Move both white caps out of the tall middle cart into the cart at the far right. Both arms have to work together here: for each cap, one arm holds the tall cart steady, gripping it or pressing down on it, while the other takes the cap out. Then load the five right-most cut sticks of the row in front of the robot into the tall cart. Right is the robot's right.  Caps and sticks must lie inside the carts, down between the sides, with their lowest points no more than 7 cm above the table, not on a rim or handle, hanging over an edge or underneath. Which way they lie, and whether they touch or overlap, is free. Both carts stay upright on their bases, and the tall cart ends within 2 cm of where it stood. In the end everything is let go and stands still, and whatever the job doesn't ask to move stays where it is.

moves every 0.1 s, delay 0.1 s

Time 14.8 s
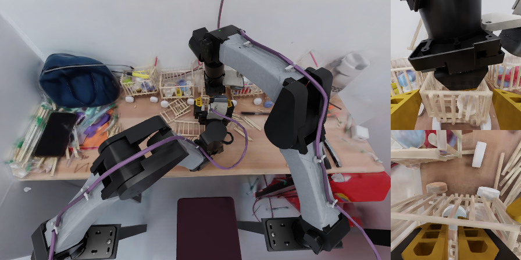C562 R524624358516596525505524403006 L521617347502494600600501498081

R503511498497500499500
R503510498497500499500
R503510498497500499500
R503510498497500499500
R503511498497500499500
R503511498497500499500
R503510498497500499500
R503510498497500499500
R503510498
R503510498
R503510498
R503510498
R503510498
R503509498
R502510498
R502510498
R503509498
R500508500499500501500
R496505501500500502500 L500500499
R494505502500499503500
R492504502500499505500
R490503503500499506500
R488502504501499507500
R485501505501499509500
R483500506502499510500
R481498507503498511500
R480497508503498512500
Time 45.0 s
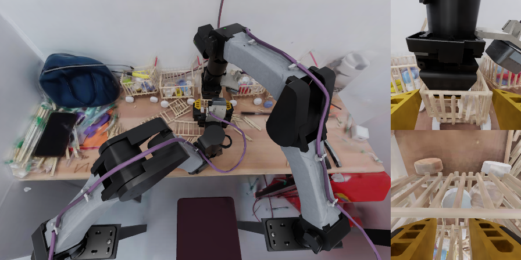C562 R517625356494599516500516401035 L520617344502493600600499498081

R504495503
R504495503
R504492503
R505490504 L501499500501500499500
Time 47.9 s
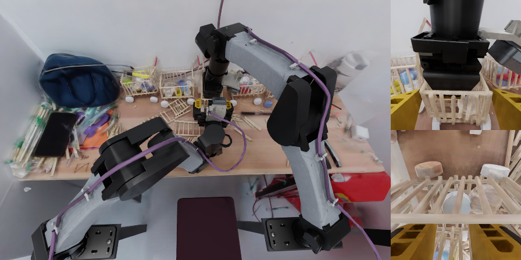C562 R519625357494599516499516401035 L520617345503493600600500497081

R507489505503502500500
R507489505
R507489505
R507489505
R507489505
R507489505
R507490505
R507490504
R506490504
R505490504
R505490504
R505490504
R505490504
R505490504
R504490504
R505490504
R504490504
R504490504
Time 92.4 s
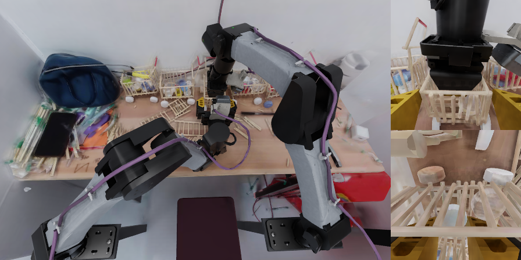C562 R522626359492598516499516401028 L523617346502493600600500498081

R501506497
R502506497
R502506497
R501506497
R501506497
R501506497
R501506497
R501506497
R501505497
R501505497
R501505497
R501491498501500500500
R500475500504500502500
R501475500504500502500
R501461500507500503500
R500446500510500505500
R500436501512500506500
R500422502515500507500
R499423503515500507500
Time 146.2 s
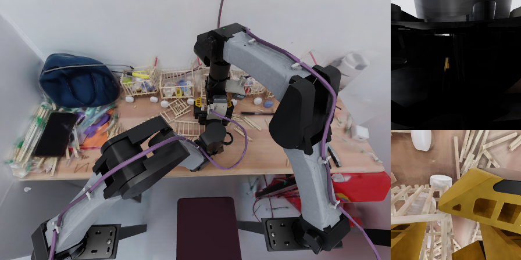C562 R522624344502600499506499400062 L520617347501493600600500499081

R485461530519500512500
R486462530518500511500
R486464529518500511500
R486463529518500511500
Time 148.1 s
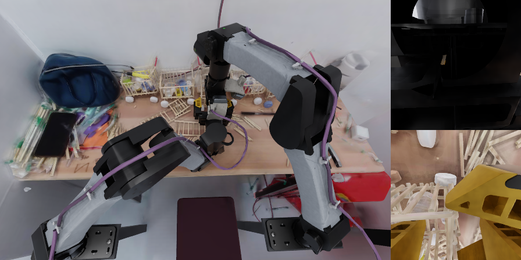C562 R521624345501600501506501400062 L520617346500493600600500500081

R499498502
R499498502
R499498502
R499498502
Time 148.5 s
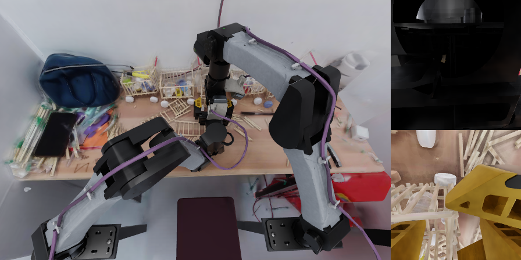C562 R521624345502600501506501400062 L520617346500493600600500500081

R499498502
R499498502
R499499502
R499499502
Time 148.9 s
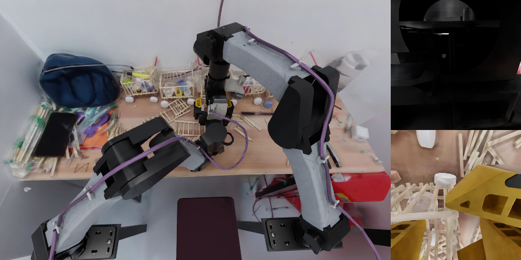C562 R521624345502600500506500400062 L520617346500493600600500500081

R499498502
R499499502
R499499502
R499499502
R499499502
R499498502
R499498502
R499499502
R499499502
R499499502
R499499502
R499499502
R499499502
R499499502
R499499502
R499499502
R499499502
R499499502
R499498502502500501495
R499496502502500501495
R500495503503500502492
R502495503503501502492
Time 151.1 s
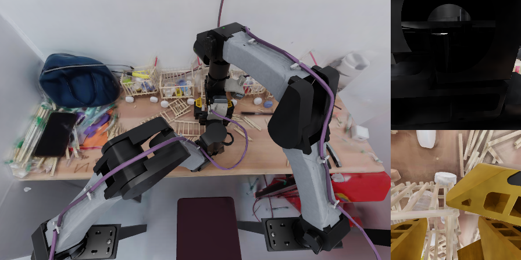C562 R521624345502600500506500400056 L521617346501493600600500499081

R504494504502501502492
R506493504502502501492
R508494503501502501492
R509495503501502501492
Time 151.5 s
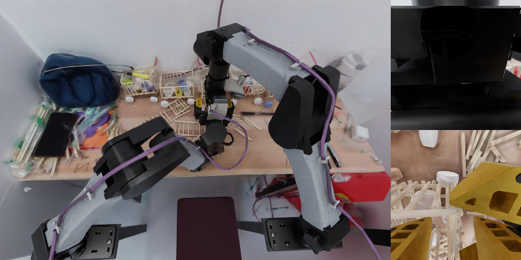C562 R521625345502600501506501400044 L521617346501493600600500499081

R509497502500502500492
R510498501500502500494 L498500500
R510500501499502500500 L498500500
R510502501 L498500500
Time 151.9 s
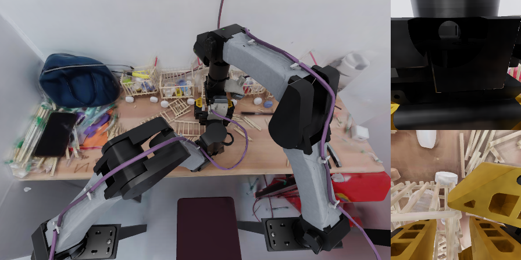C562 R521626344502600500506500400035 L521617346501493600600500499081

R509501502499502500500 L498500500
R509502503 L498500500
R509501504 L498500500
R509501504 L498500500
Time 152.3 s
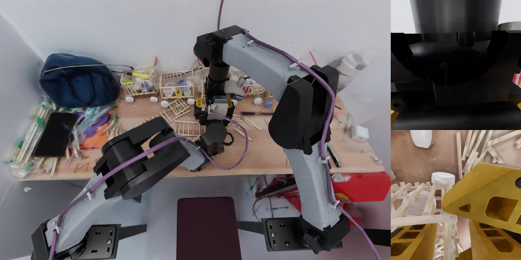C562 R521626344502600499506499400035 L521617346501493600600500499081

R509501504
R509501504
R509501504
R509501504
R509501504
R509501504
R509501503
R509501503
R509501503
R509500504
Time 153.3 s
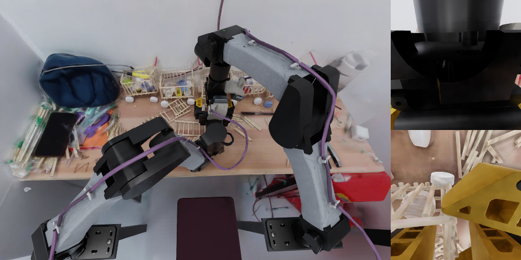C562 R521626344500600498506498400035 L521617346501493600600500499081

R509500504501502498500
R509500504501502498500
R509500504501502498500
R509499506502502498500
R509499507503502499500
R511498508503502499500
R512497509503503499500
R513496511504503499500
R514495512504503498500
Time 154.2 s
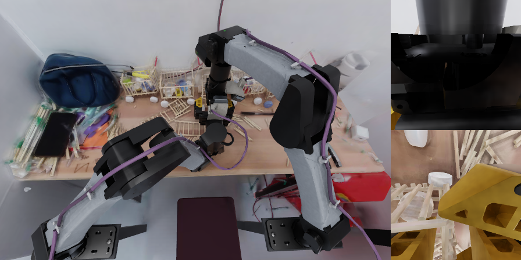C562 R521626343499600497506497400035 L521617346501493600600500499081

R515495513505504498500
R516494513505504497500
R516494513505504497500
R516494514505503497500
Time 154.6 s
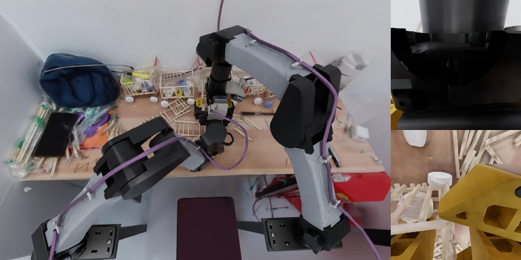C562 R522626343498600496506496400035 L521617346501493600600500499081

R516494513506503497500
R516494513506503496500
R516494513506504496500
R516494514506504496500
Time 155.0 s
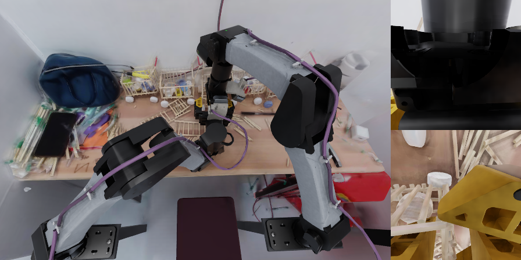C562 R522626343498600496506496400035 L521617346501493600600500499081

R516494514506504496500
R516494514506504496500
R516494514506504496500
R516494514506504496500
R516494514506504496500
R516494514506504496500
R516494514506504496500
R516494514506504496500
R516494514506504496500
R516494514506504496500
R516494514506504496500
R500500500500500500500
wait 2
R502500501
R502500501
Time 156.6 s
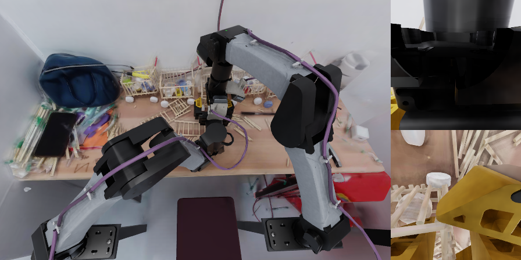C562 R521626343497600496506496400035 L521617346500493600600500500081

R502500501
R502500501
R502500501
R502500501
R502500501
R502500501
R502500501
R502500501
R502500501
R502500501
R502500501
R502500501
R502500501
R502500501
R502500501
R502500501
R502499502
R502499502
R502499502
R502499501
R501499502
R502499502
R501499501
R501499502
R502493503502500500500
R502487504504500501500
R502481505505501502500
R502476507506501502500
R502473509507501503500
R502470510508501503500
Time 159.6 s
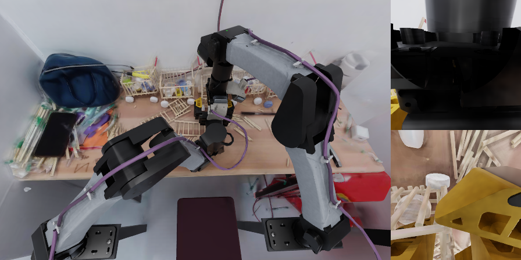C562 R522626343497600495505495400035 L521617346501493600600500499081

R505471511508502503500
R506472510507502503500
R501473507507501503500
R502474507506502503500
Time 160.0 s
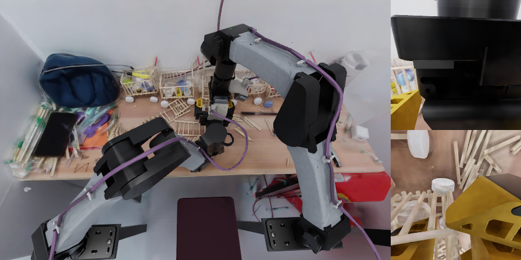C562 R524626344497600496504496400035 L522617346502493600600500498081

R505475507506502503500
R504475506506502503500
R504477506505502503500
R504479507505502503500 L497500502
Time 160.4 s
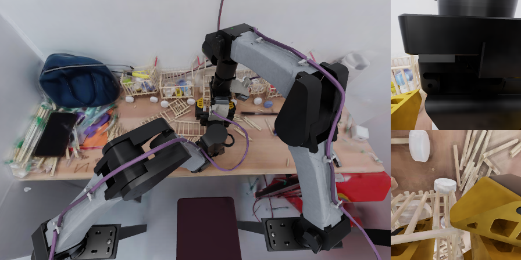C562 R525625344498600496503496400035 L522617345503493600600500497081

R503479507505502503500 L496500502
R503480507505502502500 L496500502
R503480507505502502500 L496500502
R503480507505502502500 L496500502
R503480507505502502500 L496500502
R503480507505502502500 L496500502
R503480507505502502500 L497500502
R502481506505502502500 L496500502
R501484505504501502500 L496500502
R499489503503500501500 L496500502
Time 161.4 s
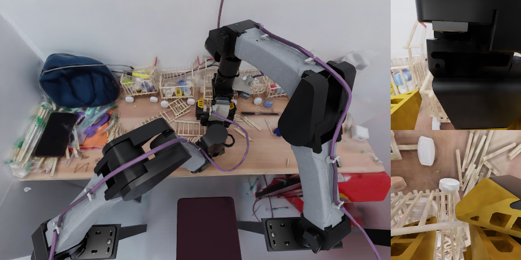C562 R527622346495600499501499400035 L523617345504493600600500496081

R497495501 L496500502
R496497500 L496500502
R496497500 L496500502
R496497500 L496500502
R496497500 L496500502
R496497500 L496500502
R496497500 L496500502
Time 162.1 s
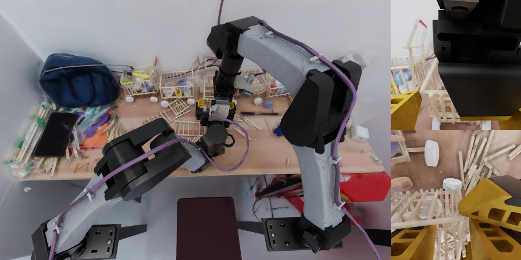C562 R527621346495600500501500400035 L522617345503493600600500497081

R497499499 L497500501
R497500498 L498500501
R497501497 L498500501
R497501497 L499500501
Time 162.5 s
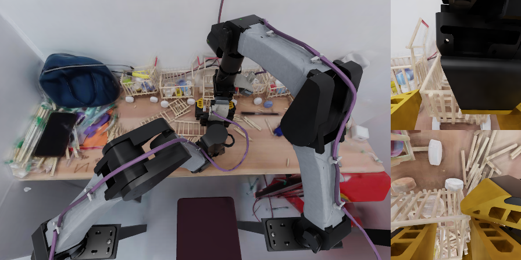C562 R527620347495600501501501400035 L522617345502493600600500498081

R497501497
R497501497 L499500501
R497501497
R498501497 L499500502
R498501497
R498501497
R498501497
R497501497
R496502497
R495504496499499499506
R493506495499498499506
R494508495498499498510
R495510495498499498507
R496513496497499498507
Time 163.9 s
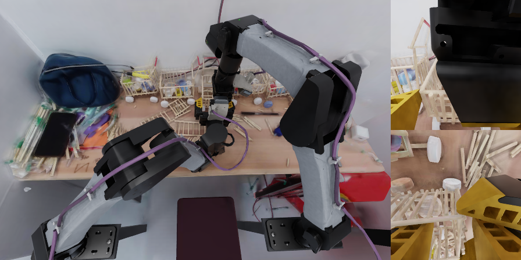C562 R525620346495600501502501400046 L521617346500493600600500500081

R497515496497500498500 L503500498
R498518497496500498500 L503500498
R499520497496500497500 L503500498
R499522497495500497500 L503500498
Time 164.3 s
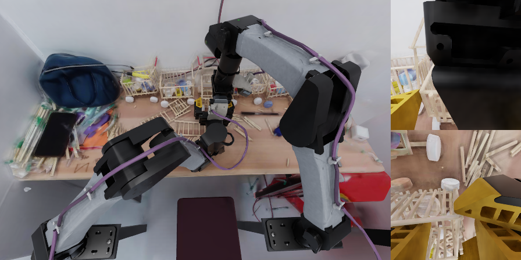C562 R525620346495600501502501400049 L521617346500493600600500500081

R499524496495500497500 L503500498
R499524496495500497500 L503500498
R499525497495500497500 L503500498
R499525497495500497500 L503500498
R499524497495500497500 L503500498
R498524496495500497500 L503500498
R499525496495500497500 L502500498
R499524497495500497500 L502500498
R499525497495500497500 L502500498
R498525496495500497500 L502500498
R499525496495500497500 L502500498
R499525496495500497500 L502500499
R499525496495500497500 L502500499
R499525496495500497500 L502500499
R499525496495500497500 L502500499
R499524497495500497500 L502500499
R499522496495500497500 L502500499
R500515496496500498500
R500508497497500499500 L498501500
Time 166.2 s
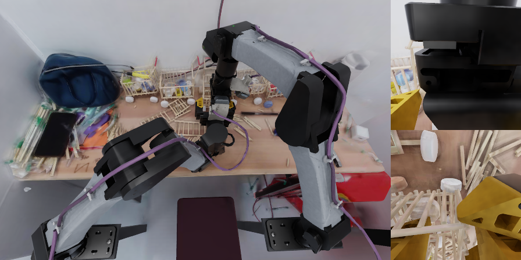C562 R525624346497600499502499400049 L522617346502493600600500498081

R500508497497500499500 L498500500
R500508497497500499500 L498500500
R500508497497500499500 L498500500
R500508497497500499500 L498500500
R500508497 L498500500
R500508497 L498500500
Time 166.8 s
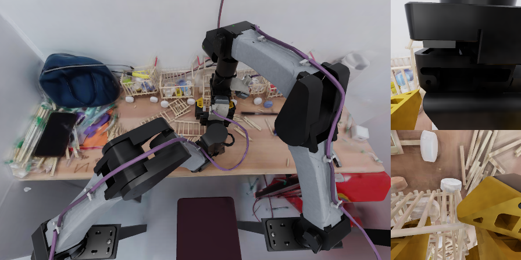C562 R525624346497600499502499400049 L522617346502493600600500498081

R500508497 L498500500
R500508497 L498500500
R500508497 L498500500
R499506501500500500500 L498500500
R499504505502500501500 L498500500
R497503507503500502500
R495501510504500503500
R493500512505500505500
R491499515507500506500
R489497517508500507500
R487496518508500508500
R488494518508500508508
R488493518509500508508
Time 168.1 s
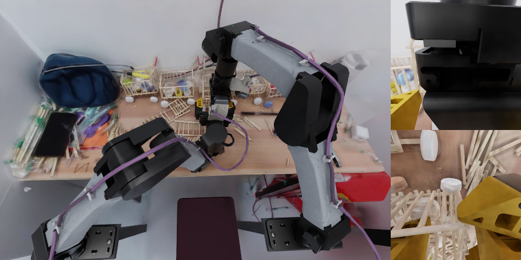C562 R524624346497600499503499400052 L522617346502493600600500498081

R489492518509500507505
R490491518509500507500 L502500498
R491490519509500507500 L502500499
R491489519509500508500
R491487519510500508500
R491486519510500508500
R491485519510500508500
R491484519510500508500
R491483518510500508500
R491482519511500508500
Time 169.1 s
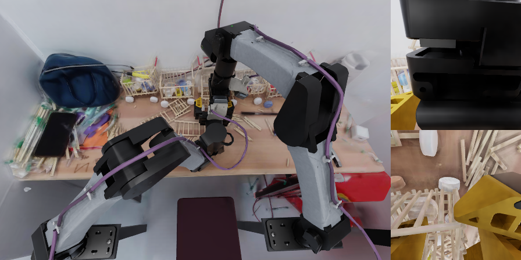C562 R523624346496600499503499400056 L521617346501493600600500499081

R491482519511500508500
R492482518511500508500
R492482518510500508500
R492482518510500508500
R492482518510500507500
R492482518510500507500
R492482518510500507500
R492482518510500508500
R492482518510500507500
R492482518510500507500
R492482517510500507500
R492482517510500507500
R492482517510500507500
R493482517510500507500
R493482517510500507500
R493482517510500507500
R493482516509500507500
R493482515509501507500
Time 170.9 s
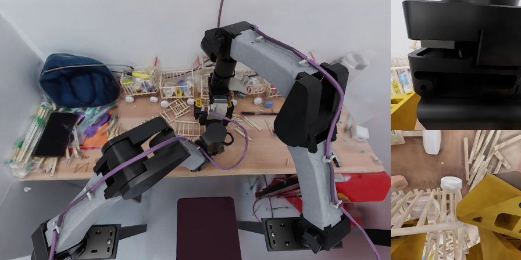C562 R523624347495600501503501400056 L521617347500493600600500500081

R493482515509500507500
R494482515509500507500
R494482515509500507500
R494482514509500506500
R494483513508500506500
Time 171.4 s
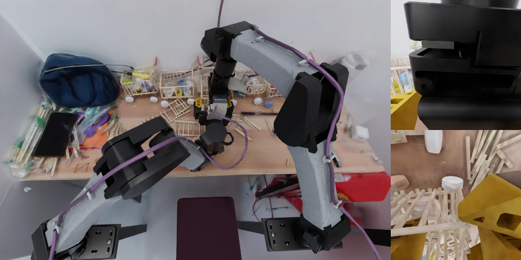C562 R523624347495600501503501400056 L520617347500493600600500500081

R494483513508500506500
R494483513508500506500
R495483513508500506500
R495483513508500506500
R495483512508500506500
R495483512508500506500
R495483512508500506500
R495483512508500506500
R495483512507500506500
R495483510507500505500
